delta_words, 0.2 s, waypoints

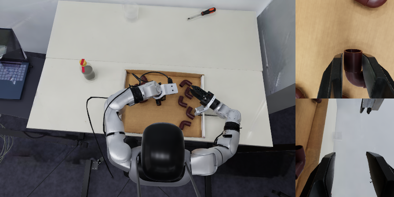R 221 884 343, -78 2 63, -4 -100 -2, 37. L 92 955 329, 38 92 10, 17 4 -99, 22. Camera 1003, 2 95 32, 100 -2 0

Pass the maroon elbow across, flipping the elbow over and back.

R left 24 up 4 near 4 tipnear 14 ccw 4 tipleft 13 open 1 L up 42 away 3 tipaway 5 ccw 10 tipright 18 close 13
